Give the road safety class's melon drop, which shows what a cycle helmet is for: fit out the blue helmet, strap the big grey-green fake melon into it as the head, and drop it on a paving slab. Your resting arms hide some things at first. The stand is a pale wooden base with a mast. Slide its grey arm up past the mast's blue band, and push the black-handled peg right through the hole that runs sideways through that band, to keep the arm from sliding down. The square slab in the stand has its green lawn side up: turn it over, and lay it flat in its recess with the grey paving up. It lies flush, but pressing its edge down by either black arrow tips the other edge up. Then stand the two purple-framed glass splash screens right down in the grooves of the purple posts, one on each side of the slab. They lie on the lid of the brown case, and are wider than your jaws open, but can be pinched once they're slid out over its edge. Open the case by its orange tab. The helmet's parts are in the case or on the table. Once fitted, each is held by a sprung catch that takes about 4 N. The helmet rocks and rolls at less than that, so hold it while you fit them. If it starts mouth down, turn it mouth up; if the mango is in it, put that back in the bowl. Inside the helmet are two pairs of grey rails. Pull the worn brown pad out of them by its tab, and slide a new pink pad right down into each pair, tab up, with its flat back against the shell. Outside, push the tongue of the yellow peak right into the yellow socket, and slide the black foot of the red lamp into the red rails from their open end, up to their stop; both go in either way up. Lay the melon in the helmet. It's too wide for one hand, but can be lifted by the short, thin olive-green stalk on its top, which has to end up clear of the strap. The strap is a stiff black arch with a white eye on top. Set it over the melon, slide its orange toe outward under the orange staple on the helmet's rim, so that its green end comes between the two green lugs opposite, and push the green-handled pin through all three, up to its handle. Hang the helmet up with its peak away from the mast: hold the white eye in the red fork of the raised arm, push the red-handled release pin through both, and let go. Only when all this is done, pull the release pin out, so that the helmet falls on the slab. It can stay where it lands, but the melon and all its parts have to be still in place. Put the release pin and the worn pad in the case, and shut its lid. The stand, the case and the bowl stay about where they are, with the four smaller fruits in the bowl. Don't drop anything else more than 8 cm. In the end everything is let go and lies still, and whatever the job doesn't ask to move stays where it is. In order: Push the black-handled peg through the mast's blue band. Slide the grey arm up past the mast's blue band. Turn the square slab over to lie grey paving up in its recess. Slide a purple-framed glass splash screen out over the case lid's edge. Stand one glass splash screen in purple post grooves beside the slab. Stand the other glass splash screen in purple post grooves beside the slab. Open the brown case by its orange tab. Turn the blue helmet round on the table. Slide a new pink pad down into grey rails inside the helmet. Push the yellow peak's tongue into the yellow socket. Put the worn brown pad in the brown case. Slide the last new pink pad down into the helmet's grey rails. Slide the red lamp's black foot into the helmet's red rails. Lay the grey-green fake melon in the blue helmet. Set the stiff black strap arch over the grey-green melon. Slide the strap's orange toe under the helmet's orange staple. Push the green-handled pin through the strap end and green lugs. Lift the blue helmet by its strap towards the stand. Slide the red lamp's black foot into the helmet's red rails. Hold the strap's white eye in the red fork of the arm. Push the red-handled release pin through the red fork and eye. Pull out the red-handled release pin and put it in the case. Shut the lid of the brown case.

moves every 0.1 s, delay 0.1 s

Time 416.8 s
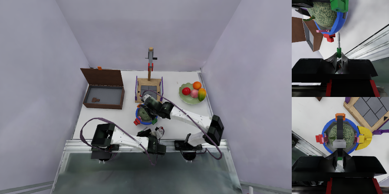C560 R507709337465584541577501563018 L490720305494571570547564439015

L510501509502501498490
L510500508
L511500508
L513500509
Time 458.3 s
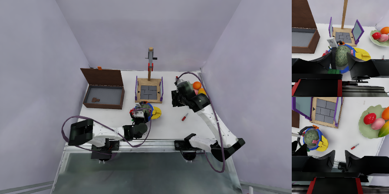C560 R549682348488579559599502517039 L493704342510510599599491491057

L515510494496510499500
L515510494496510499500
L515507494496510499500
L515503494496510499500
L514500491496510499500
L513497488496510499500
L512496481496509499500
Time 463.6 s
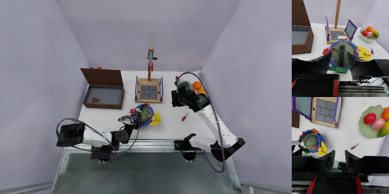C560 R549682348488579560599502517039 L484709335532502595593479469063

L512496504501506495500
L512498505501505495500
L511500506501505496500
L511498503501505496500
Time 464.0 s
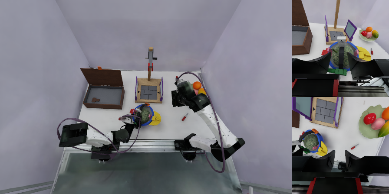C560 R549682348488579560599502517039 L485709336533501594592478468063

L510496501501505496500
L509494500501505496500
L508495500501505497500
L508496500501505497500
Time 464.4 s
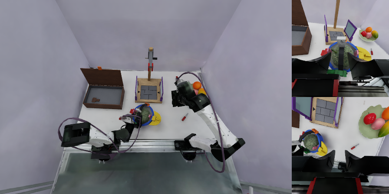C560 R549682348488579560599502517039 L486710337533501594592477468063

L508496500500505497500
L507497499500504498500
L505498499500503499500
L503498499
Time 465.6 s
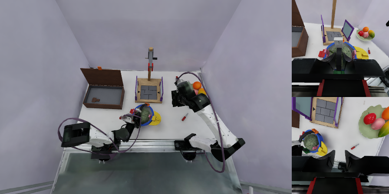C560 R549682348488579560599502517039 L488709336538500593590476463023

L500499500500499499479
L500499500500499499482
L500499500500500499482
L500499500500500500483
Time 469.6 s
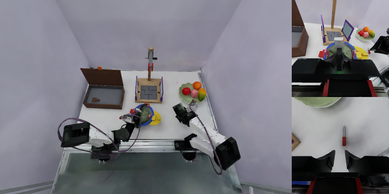C560 R573729339539578549573506432039 L488709336538500593590476464018

R511508493497503495500
R510507493497502495500
R507505495498501497500
R505502497
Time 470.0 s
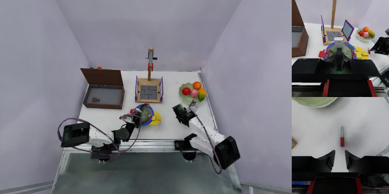C560 R575731338542578547572503431039 L488709336538500593590476464018

R503501498
hold
hold
hold
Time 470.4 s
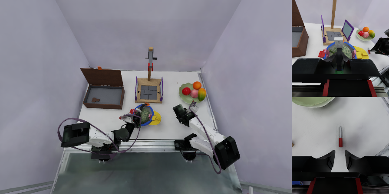C560 R576732337543577546571502430039 L488709336538500593590476464018

hold
hold
hold
R503509502
R506516505
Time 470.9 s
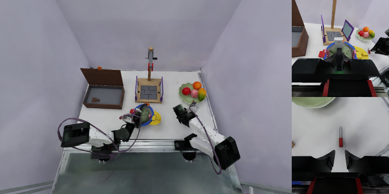C560 R576732337543577546571502430039 L488709336538500593590476464018

R508521507
R503515508
R498511511502496502500
R496509512502496503500
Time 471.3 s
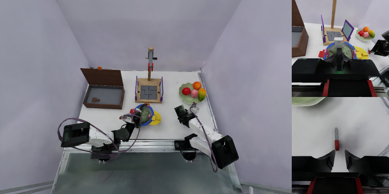C560 R580737337546577544570498429039 L488709336538500593590476464018

R496511511501497503500
R497512509501497503500
R495511509501497503500
R495510509501497504500
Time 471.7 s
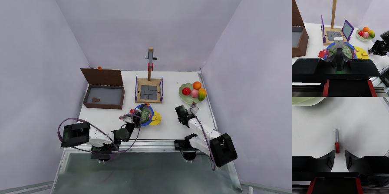C560 R582740338546576545571498430039 L488709336538500593590476464018

R495509510501498504500
R495508509501498504500
R494506507501498504500
R493503506501498504500
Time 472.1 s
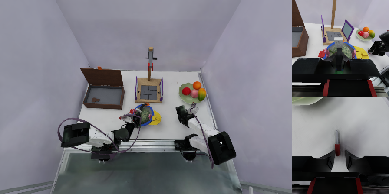C560 R582742339546576545571498430039 L488709336538500593590476464018

R493502505501498504500
R493502504501498503500
R494502503501498503500
R495502502
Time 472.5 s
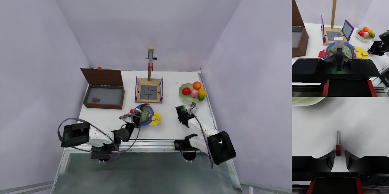C560 R582742340545576546572500430039 L488709336538500593590476464018

R496502501
R497501501
hold
hold
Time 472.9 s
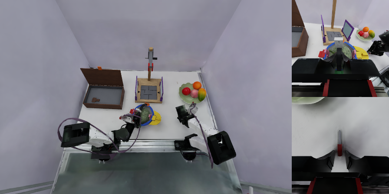C560 R581743341543577547572501431039 L488709336538500593590476464018

hold
hold
R500500499499500500461
R501500499499501500461
R501500499499501500473
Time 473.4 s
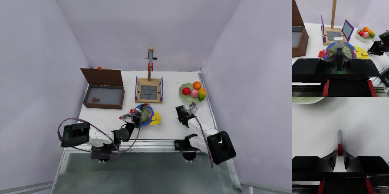C560 R581743341543577547573502431021 L488709336538500593590476464018

R500500500500500500485
R500500500500500500485
R500500500500500500485
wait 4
R500487499 L500485500
R500475499 L500469500500500499490
R500462500 L500455500
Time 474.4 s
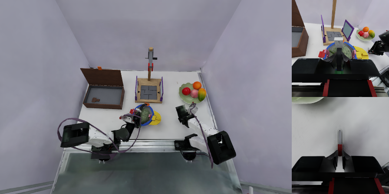C560 R581742340543578546573500431015 L487708336538502593591478464018

R499454503 L502444501500500496490
R495457508501493497490 L504443502501501496490
R492465511500486493490 L504446503501502497490
R488469515501479489490 L505453507501507500490
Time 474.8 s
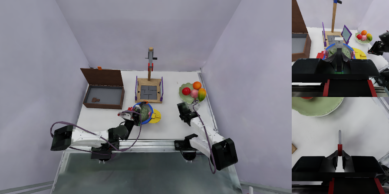C560 R580730343541576550575502434015 L487693337537500593590477464018

R485468521503476488490 L507457512502511501490
R485464526505475487490 L510460520504518501490
R486461530508475487490 L514462522505523501490
R485458533509474487490 L520462523506530502490
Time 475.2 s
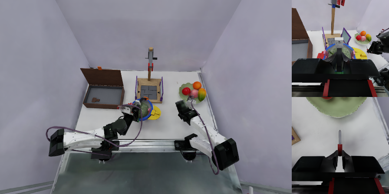C560 R575724347535573558588494454015 L486687344543505590589482459018

R484458534510474487490 L525459520508534501490
R482456535511474488490 L530454518509538499490
R480456536511473489490 L533452517511540498490
R478456536511472490490 L534451516513541498490
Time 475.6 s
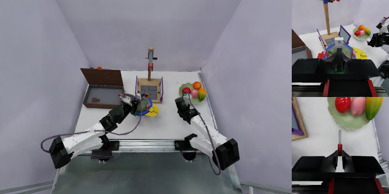C560 R572716353529567569596484476015 L488687355561514578579486441018

R476456536510471490490 L532448515515541497490
R475455535510471490490 L531447514517540497490
R475455535510471491490 L529447515518540497490
R476454535511471491490 L527450515519540497490
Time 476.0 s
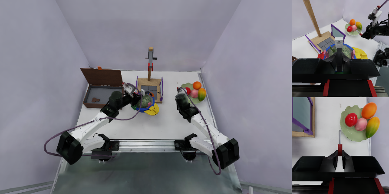C560 R567709360518563576597475497015 L492687363578519560563485424018

R476454535511471491490 L526450516521541497490
R476453535511471491490 L522455516521539497490
R476453535512471491490 L519462516519538499490
R476452534512471492490 L517470515517537500490
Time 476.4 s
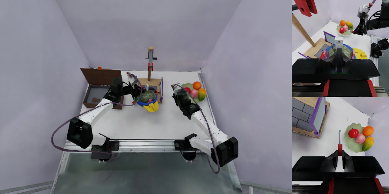C560 R562701367503559580591465522015 L498681373592516535537490408018

R476452533512471492490 L515476514515537501490
R476451533512471492490 L510480503513529500490
R475450532512470492490 L504482493510521499490
R475451531512470492490 L500484483508515497490
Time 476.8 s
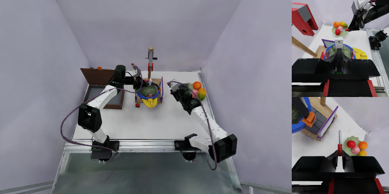C560 R557692376487556582578455544015 L502679382598518511512498401018

R475452529512470491490 L501481482506512496490
R476454527511470491490 L501478486507510495490
R476457525510470490490 L501477490508508495490
R477457524509470490490 L501477491508507495490
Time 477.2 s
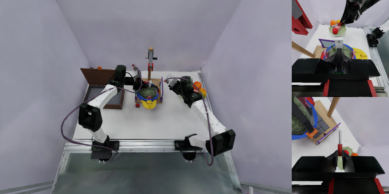C560 R552682384471553580560445559015 L502680380598518506507498400018

R477458522509470490490 L500480493506506496490
R477459521508469491490 L500485494505504497490
R477460519508469491490 L499488496504502498490
R478462518507469491490 L499493497
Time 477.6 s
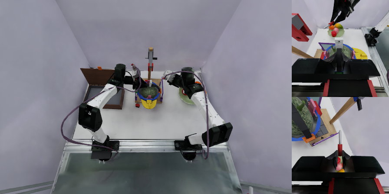C560 R548674392458553574540438567015 L503676378599515502502501400018

R478465514507471491490 L499495499
R483472508506477493490 L499497500
R484477504505480495490
R486480501504483496490 L500503502
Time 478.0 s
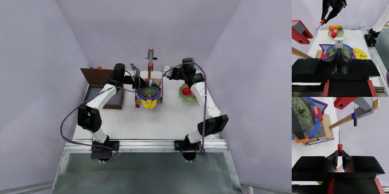C560 R543667398447555565518432571015 L502674377599514501501504400018

R487479503504485497490 L500503502
R486481502504488499490 L500504502
R487485499503491500490 L500504502
R487487497502493501490 L500504501
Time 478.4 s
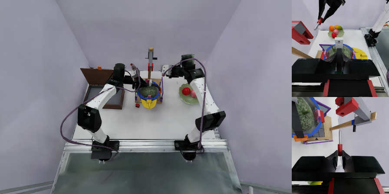C560 R540664400443557560507431572015 L502674378599514501501504400018

R486486497503495502490 L500504501
R485485498503496503490 L500504501
R482486497503496503490 L500504501
R485486498503496503490 L500504501
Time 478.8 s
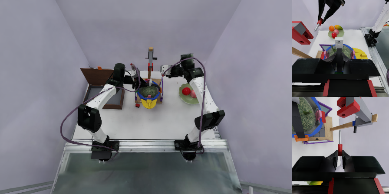C560 R539664400443558558504431573016 L502674378599513501501504400018

R489485499503497503490 L500504501
R493485500504498503490 L500504501
R494485499504498503490 L500504501
R494485499504498503490 L500503501
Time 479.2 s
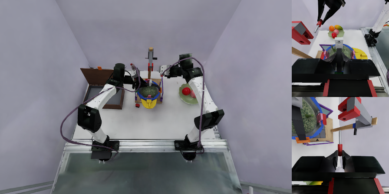C560 R537664400442558557503432573016 L502674378599514502501504400018

R494485499504498503490 L500503501
R494485499504499503490 L500503500
R494486499503499503490 L500503500
R495488499503499503490 L500502500
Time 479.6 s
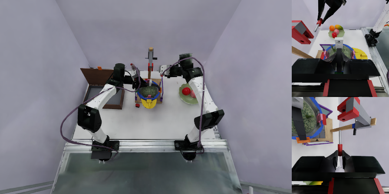C560 R537664400442557557503431572016 L502674378599514502502504400018

R497490499502499502490
R499494499
R500496499
hold
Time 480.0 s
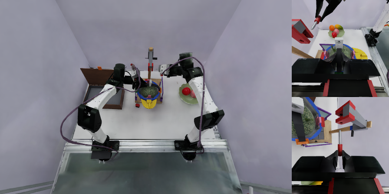C560 R535661400440555558503429571016 L502675378599514502502504400018

hold
hold
R511507490497506503490 L501501485
R521514482495512505490 L502502471
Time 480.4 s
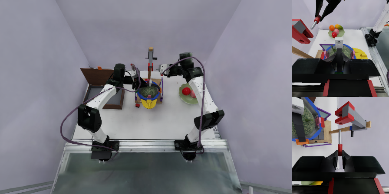C560 R535661400440555558504430571016 L502675378599514502502504400018

R523516481494513506490 L502501468
R529517480494517506490 L504495461
R534518485494520507490 L508489458502502498490
R532524489493519505490 L507492464
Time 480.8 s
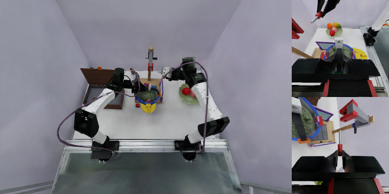C560 R539663392441553561515433573016 L501677370599516503503503400018

R535527487491520506490 L506495462
R536525487491521506490 L506497462
R532525488492519505490 L505499468
R534526485491520506490 L506498468499498498490
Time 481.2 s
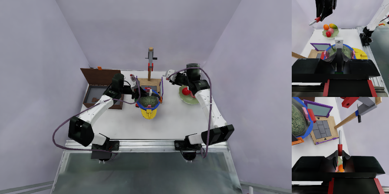C560 R547668385447554565531441574016 L502677358599515502501504400018

R535527483491521506490 L508496471500496498490
R533527486492519505490 L507498479500495498490
R535528484491520505490 L509499481500493498490
R535528483491521506490 L510498486500491497490
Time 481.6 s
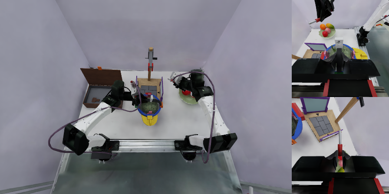C560 R554672379454555570547448572016 L503677348599515503502503400018

R532527486491519505490 L509498492501491498490
R534530483490520505490 L510498493501489497490
R535531481490520506490 L511496496502487496490
R532532482490518505490 L509496498502488496490
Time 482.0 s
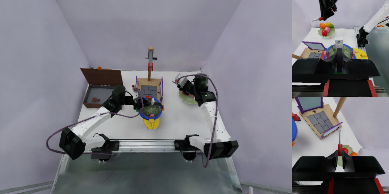C560 R562676373461556573561456566016 L505679343598516508508502400018

R533534480489519505490 L510495499502487496490
R532535479489519506490 L511492502503485495490
R531538480488518505490 L510491504504485494490
R533542477488519506490 L511491504503485494490
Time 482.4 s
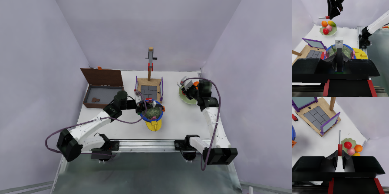C560 R571683367470558576575466556016 L508682339597517518518502402018

R531542476488518506490 L510489506503484493490
R531543475488518506490 L510487508504484493490
R529544475488517506490 L510486507505484492490
R528546475488516507490 L510484507505483491490
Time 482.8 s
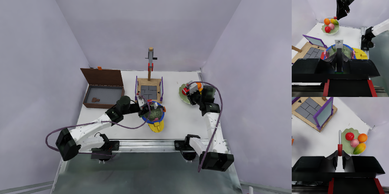C560 R578689361478561576585473546016 L510685338595519526526502404018

R527549473487516507490 L510483508505482490490
R527550473487516508490 L511482508505482490490
R525549473488515508490 L510481510505482489490
R524549472488515508490 L510481511505481489490
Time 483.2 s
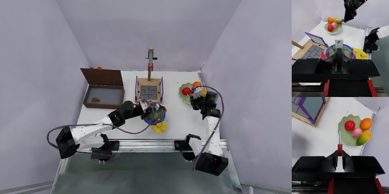C560 R587701353488566574593483531016 L513686336591519538538505407018

R516539479491510506490 L508481512504484489490
R516537479491510506490 L509484512503484490490
R517538479492511507490 L510486512503484490490
R523544474490513508490 L511488510503483490490
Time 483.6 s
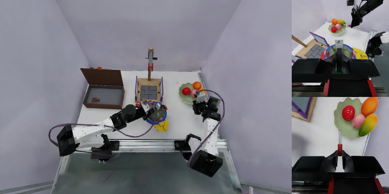C560 R592708348492570571597489522016 L515686336587517546546506411018

R516537479492510506490 L510487508503486490490
R513538482493508506490 L509486508503484490490
R512542483493507506490 L510486509503482489490
R512543483493507505490 L510485509503483489490
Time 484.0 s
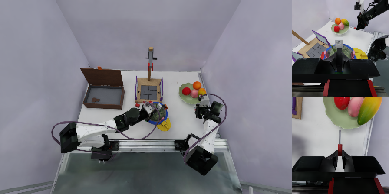C560 R598716343497573569599495509016 L517688336582516555554507416018

R512547486493506504490 L512486507503481489490
R508549492495503503490 L512485508503479488490
R505553497496501502490 L513484508503476487490
R504554500 L514483507503476486490
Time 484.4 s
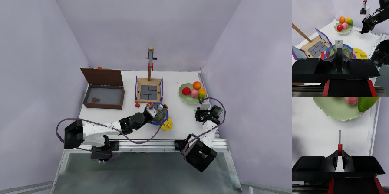C560 R601727340499576565600500502016 L520692335575516564563510423018

R503544503 L514479507503475485490
R503534503 L514475507503475484490
R503520502 L513475506503476483490
R502514500 L512479504503478483490
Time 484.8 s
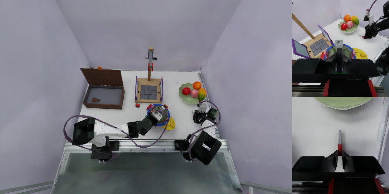C560 R602739341498576565600501502016 L525696334563514576576512436018

R500512496 L511487501502480485490
R497514493497500501490 L511493498502482487490
R495515491496500502490 L511499495501485488490
R494516490495500502490 L511502492501487488490
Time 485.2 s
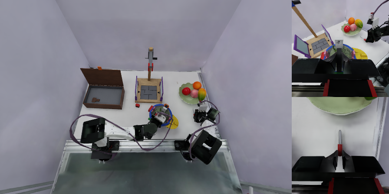C560 R603739343500574567600499502016 L529698333555510583582511444018

R495514490495500502490 L510503491500490488490
R497508493497500501490 L509503491500491489490
R500503497 L508501492500493489490
R501501498 L506496495500493490490
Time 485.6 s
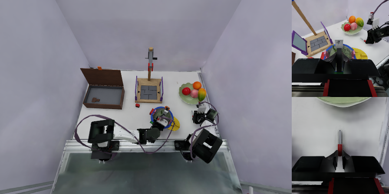C560 R601742341498577564600502502016 L531704330552508585585510448018

L505496496500494490490
L504496496500494491490
L504498496500494492490
L504501495500495493490
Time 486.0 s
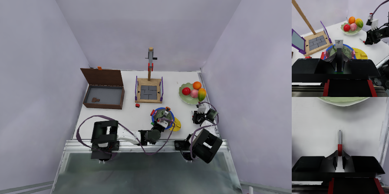C560 R601742341498577564600502502016 L532705329551506586586507449018

L503500496500495494490
L502500497499495494490
L502502498499496495490
L501503498499496495490
